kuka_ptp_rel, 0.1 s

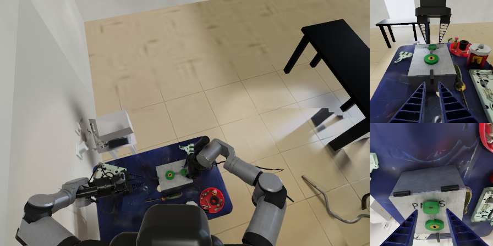R joints -69 -45 69 -82 -88 61 39, 394 -58 110, -2 29 -96, -99 -14 -3, 49. L joints -48 69 -96 -79 27 -53 65, 341 154 137, 27 -93 -26, -96 -28 -2, 23. Camera 73 -40 1272, 46 0 -89, 1 -100 1

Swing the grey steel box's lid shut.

R: PTP_REL {A1 -0.42, A2 -1.86, A3 -0.80, A4 -1.76, A5 -1.01, A6 1.15, A7 0.05}
R: GRIP(50.0)
L: GRIP(24.2)
